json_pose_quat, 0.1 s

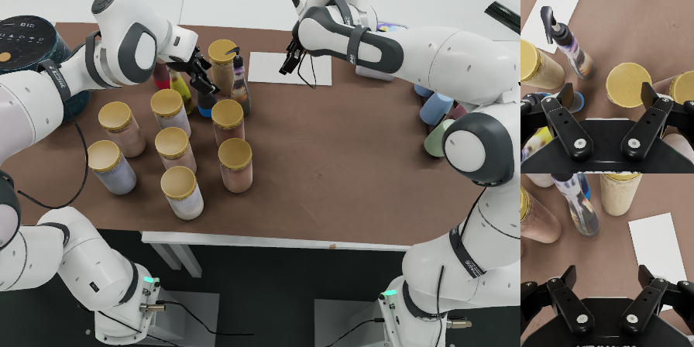R 591 -21 215, 9 36 -93, 97 -24 0, 83. L 472 171 269, 18 -49 -85, -94 -35 0, 82. Camera -196 18 1077, 44 2 -90, 5 -100 0
{"right": {"position": [0.591, -0.021, 0.215], "rotation": [0.116, -0.772, -0.607, -0.148], "gripper": 0.083}, "left": {"position": [0.472, 0.171, 0.269], "rotation": [0.156, 0.792, -0.547, 0.222], "gripper": 0.082}}

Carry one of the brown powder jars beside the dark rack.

{"right": {"position": [0.560, -0.001, 0.213], "rotation": [0.111, -0.752, -0.634, -0.142]}, "left": {"position": [0.457, 0.176, 0.254], "rotation": [0.178, 0.763, -0.576, 0.234]}}
